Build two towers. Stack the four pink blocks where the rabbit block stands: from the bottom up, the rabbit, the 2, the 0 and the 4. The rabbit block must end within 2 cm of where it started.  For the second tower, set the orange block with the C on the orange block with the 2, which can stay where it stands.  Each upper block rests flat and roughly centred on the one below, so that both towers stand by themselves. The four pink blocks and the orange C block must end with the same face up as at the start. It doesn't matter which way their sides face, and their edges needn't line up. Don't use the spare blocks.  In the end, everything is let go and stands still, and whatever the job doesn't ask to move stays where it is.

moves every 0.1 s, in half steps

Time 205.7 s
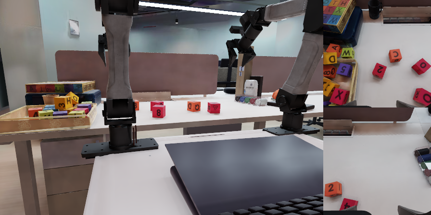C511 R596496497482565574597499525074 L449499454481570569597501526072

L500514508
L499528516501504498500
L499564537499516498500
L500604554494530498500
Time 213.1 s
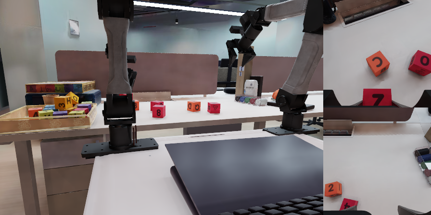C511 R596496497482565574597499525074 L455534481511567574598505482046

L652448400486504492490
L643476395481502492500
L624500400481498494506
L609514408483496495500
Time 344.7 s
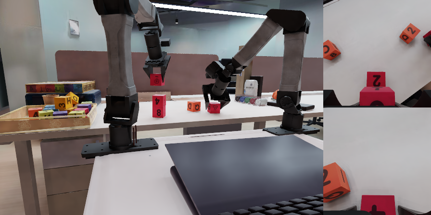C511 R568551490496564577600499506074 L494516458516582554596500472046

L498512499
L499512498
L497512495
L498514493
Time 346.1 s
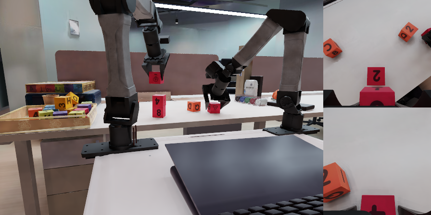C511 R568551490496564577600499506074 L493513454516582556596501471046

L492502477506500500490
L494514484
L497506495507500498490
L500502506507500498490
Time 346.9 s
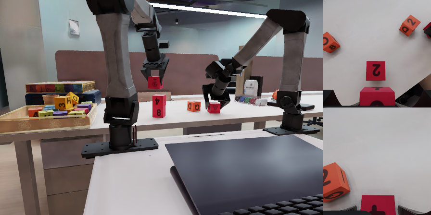C511 R568551490496564577600499506074 L493519452515583554596501471046

L499500504
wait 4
L501478511
L504458516
L505444525
L505436525
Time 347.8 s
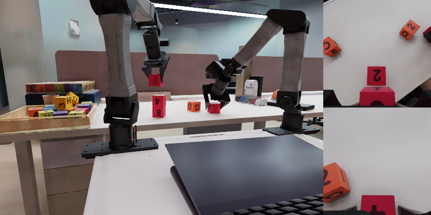C511 R568551490496564577600499506074 L493516455515583554596501471046

L505478518
L503520511
L501538502493502502490
L502536501
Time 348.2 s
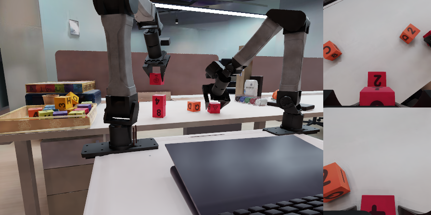C511 R568551490496564577600499506074 L494516458515583554596501471046

L502520501
L501506502
L503500503
hold
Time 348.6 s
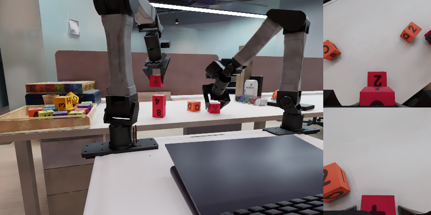C511 R568551490496564577600499506074 L494517459515583554596501471046

hold
hold
hold
hold
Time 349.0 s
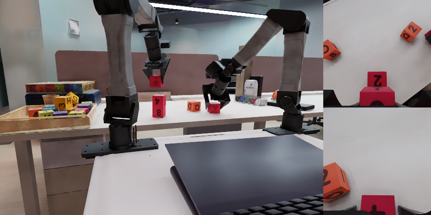C511 R568551490496564577600499506074 L494518458515583554596501471046

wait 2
L496480478
L492464456
L489458447
L488454442
L492478458502500499490
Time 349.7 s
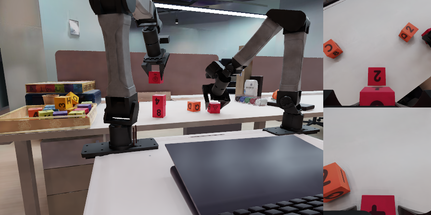C511 R568551490496564577600499506074 L493513455516582556596501471046

L497504474505500497490
L498516480
L500506492507498498490
L505502506505498497490
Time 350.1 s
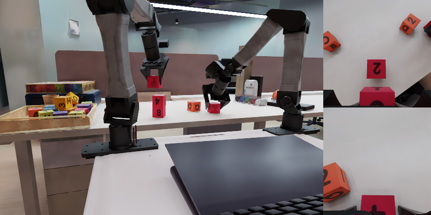C511 R568551490496564577600499506074 L492518451515583553596501471046

L505506512502498499490
L503504509
L503506505
L501506502
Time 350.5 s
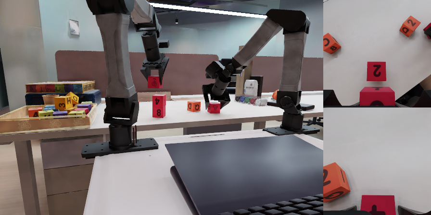C511 R568551490496564577600499506074 L492518452515582554596501471046

L499504502
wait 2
L504482507
L506462514
L508448523
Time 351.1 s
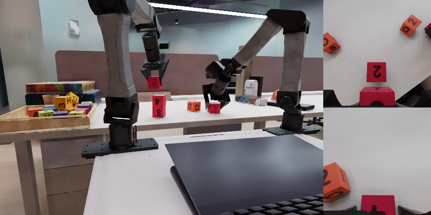C511 R568551490496564577600499506074 L493518454515583553596501471046

L508438528
L506476521
L504520514496500499490
L503536505494500500490
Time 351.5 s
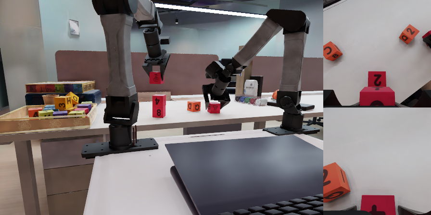C511 R568551490496564577600499506074 L494515458516582555596501471046

L503534503
L503516503
L503500505
L505494506
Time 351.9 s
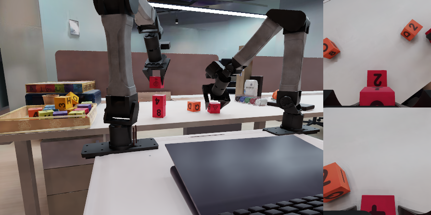C511 R568551490496564577600499506074 L494519458515583553596501471046

L503496503
L502496501
L502498501
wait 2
L498466487505500497490
L494432471509500497490
L493426462509500497490
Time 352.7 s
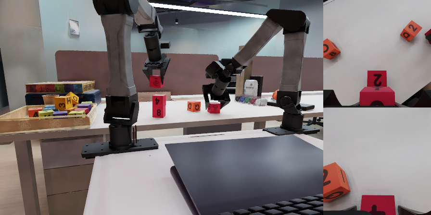C511 R568551490496564577600499506074 L494517457515583554596501471046

L492422456507500496490
L495460467507500498490
L497502476
L496518478
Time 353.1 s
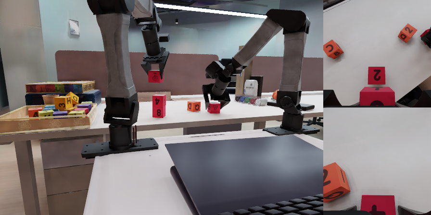C511 R568551490496564577600499506074 L493514453516581556596501471046

L497518482502500499490
L501512496501500498490
L504512507500498500490
L504504507
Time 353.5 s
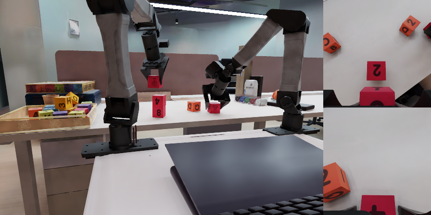C511 R568551490496564577600499506074 L492518452515583554596501471046

L503504505
L501504502
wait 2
L504484507
L504462514
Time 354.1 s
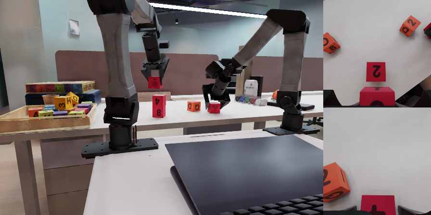C511 R568551490496564577600499506074 L493519453515583553596501471046

L506450523
L505442525
L504480520
L503522511
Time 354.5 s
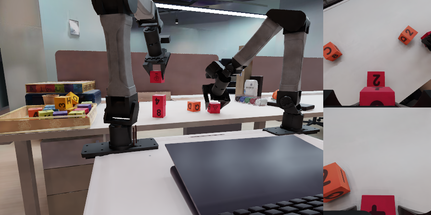C511 R568551490496564577600499506074 L494513458516581556596501471046

L501536504
L499534504498500501490
L497518503
L498504506
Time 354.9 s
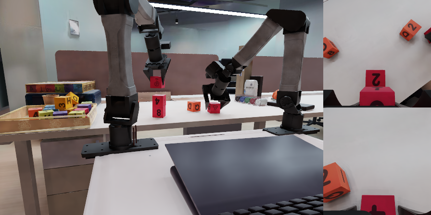C511 R568551490496564577600499506074 L495519457516584553596500471046

L498498506
L499498504
hold
hold
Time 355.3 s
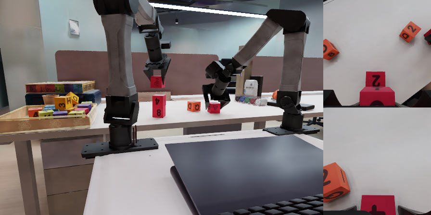C511 R568551490496564577600499506074 L495518458516583554596500471046

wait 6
L494466486504500499490
L489434474509500498490
L486426462509502498490
L486424458509502498490
L488460469507500498490
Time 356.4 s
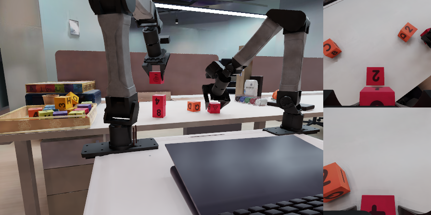C511 R568551490496564577600499506074 L494514455516582556596501471046

L490502478
L491518483
L491520487502500501490
L496512501502500501490
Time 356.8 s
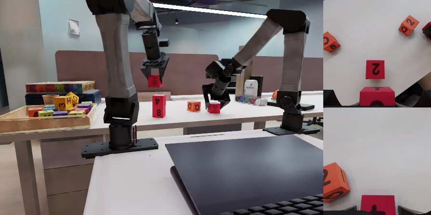C511 R568551490496564577600499506074 L493518451516583553596500471046

L498512512500500500490
L498506512
L499506510
L498504508
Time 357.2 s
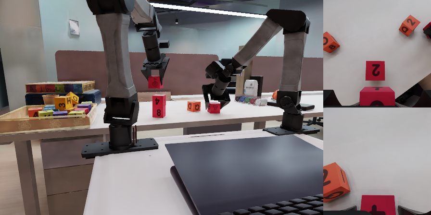C511 R568551490496564577600499506074 L493518451516583554596500471046

L498502506
L498502506
L496502505
L497502503
hold
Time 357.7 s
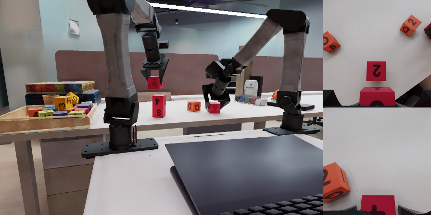C511 R568551490496564577600499506074 L492519452515583554596500472046

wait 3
L504478507
L506458514
L508446523
L508440523
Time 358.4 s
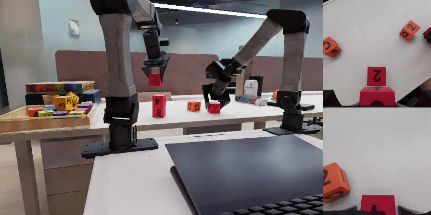C511 R568551490496564577600499506074 L493515456516582555596501472046

L506482516
L506524508
L504540501493502502490
L502538499
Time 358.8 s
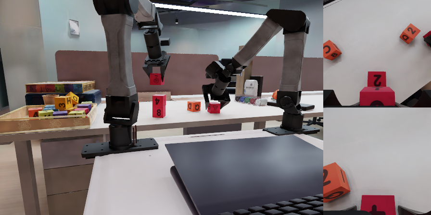C511 R568551490496564577600499506074 L494515458515583554596501472046

L502522499
L503506503
L503500503
L504500501
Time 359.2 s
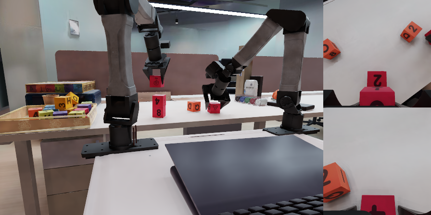C511 R568551490496564577600499506074 L494518458515583554596501471046

hold
hold
L503502497
L503502497
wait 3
L496468484504500499490
L492436470509500498490
L491430462509500498490
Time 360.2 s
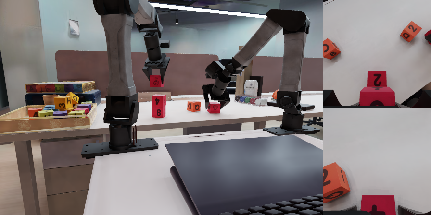C511 R568551490496564577600499506074 L494517457515583554596501471046

L489426455509500498490
L491464466507500498490
L493502475
L496518480
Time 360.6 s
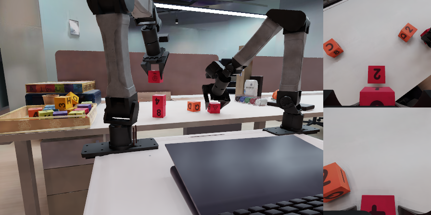C511 R568551490496564577600499506074 L492514453516581556596501471046

L498518485502500499490
L502510501502500499490
L503510511502500499490
L503504511
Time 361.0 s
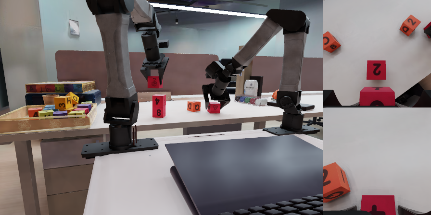C511 R568551490496564577600499506074 L492518451515583554596501471046

L502504507
L503502503
hold
hold
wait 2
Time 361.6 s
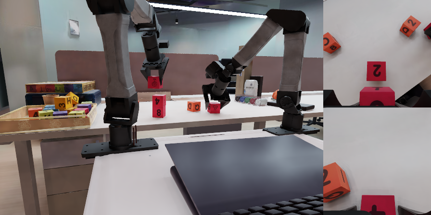C511 R568551490496564577600499506074 L492519452515583554596501471046

hold
hold
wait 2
L502480509
L504460516498500499490
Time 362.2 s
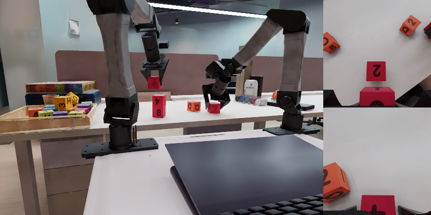C511 R568551490496564577600499506074 L493519452516583553596501471046

L508448523
L509440526
L506480516
L503522509
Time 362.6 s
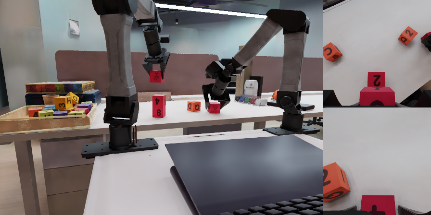C511 R568551490496564577600499506074 L494512458516581556596501471046

L502538501495500503490
L500536500
L499520502
L501504504
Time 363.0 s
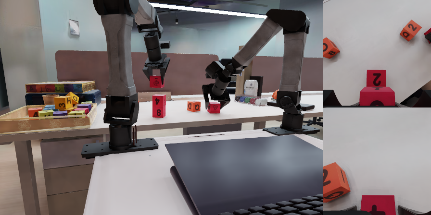C511 R568551490496564577600499506074 L494518458516583553596500471046

L500500506
L499500502
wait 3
L496470484504500499490
L492438470509500498490
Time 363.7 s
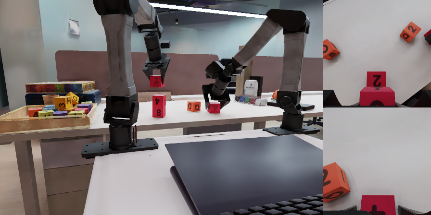C511 R568551490496564577600499506074 L494518458516583554596500471046

L489432461509500498490
L487428454507500498490
L488464465506500500490
L491504474
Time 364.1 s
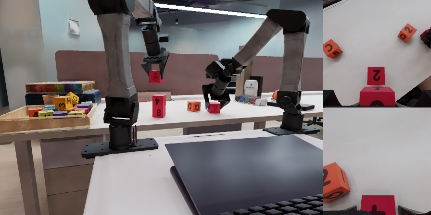C511 R568551490496564577600499506074 L493513454517581556596501471046

L491516481
L493514483504500499490
L496508499504498499490
L499508510502498501490
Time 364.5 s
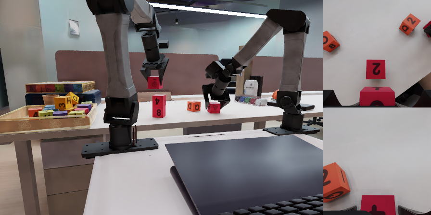C511 R568551490496564577600499506074 L492519451516583553596500471046

L499502510
L500500508
L498498506
L499496504
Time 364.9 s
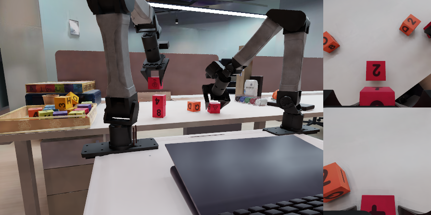C511 R568551490496564577600499506074 L492519452516583553596500471046

L499496504
L499496504
L497496503
L499496504
L499496504
L499496502
L499494502
L499494502
L499494502
L502474509
L503452518
L506442523
L504448520
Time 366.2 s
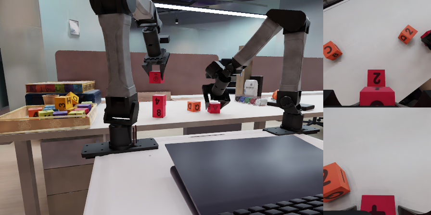C511 R568551490496564577600499506074 L494512457517580557596501471046

L502498509491500502490
L499542502489500503490
L498556493487500502490
L496552493489500501490
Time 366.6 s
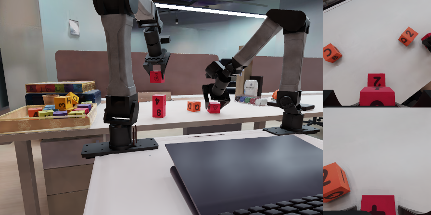C511 R568551490496564577600499506074 L494514459516582555596501471046

L497534495494500500490
L499522498
L499516496
L498518493
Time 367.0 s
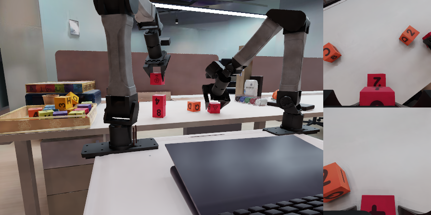C511 R568551490496564577600499506074 L494515460516582555596501471046

L498518491
L498518491
L498514491
L499508496
